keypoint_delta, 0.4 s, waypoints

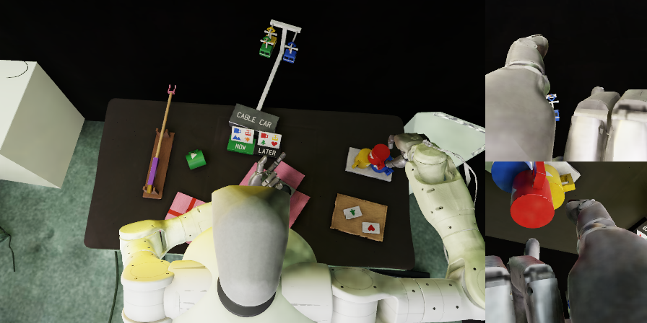R 468 1104 424, -10 99 3, -34 0 -94, 44, tips -35 -69 202, -32 -121 202, -16 -76 100, 4 -80 92, 22 -87 79. L 92 1101 410, 34 -80 50, 77 54 34, 70, tips -44 66 199, -43 149 198, -12 79 98, 5 80 91, 25 86 80. Camera 1310, -1 94 34, 100 1 0

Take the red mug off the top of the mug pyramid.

R496549536531501495513502493t500500500i500500500m500500500 L500499500504503502497498499t500500500i500500500
